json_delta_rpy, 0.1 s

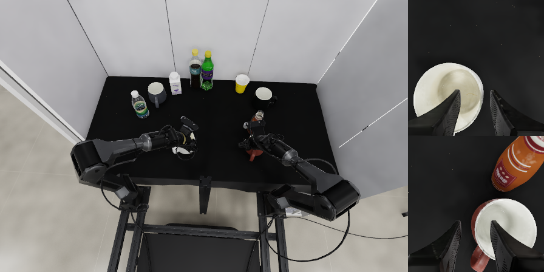R 234 -198 95, 46 11 -88, 23 -97 0, 38. L 219 70 93, 37 -26 -89, -58 -81 0, 37. Camera -192 1 934, 47 1 -88, 5 -100 2

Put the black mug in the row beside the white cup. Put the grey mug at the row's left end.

{"right": {"position": {"x": 15.2, "y": 9.4, "z": 14.6}, "rotation": {"roll": 0.1, "pitch": 0.1, "yaw": 1.1}, "grip": 0.42}, "left": {"position": {"x": 21.0, "y": 9.0, "z": 6.6}, "rotation": {"roll": 0.0, "pitch": 0.1, "yaw": 3.1}, "grip": 0.42}}
